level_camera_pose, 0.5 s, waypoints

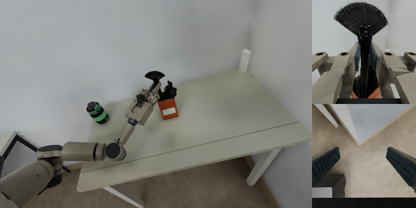R 472 827 -91, 22 91 34, 87 -2 -50, 76. L -99 393 497, 54 -15 82, 84 1 -55, 16. Base. Head 32 50. Camera 624, -18 70 69, 97 25 0
R618707227522591534587498450076 L475598374554485582584501445016 B500500500 E500500

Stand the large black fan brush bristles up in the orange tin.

L477614375555490583583503445000
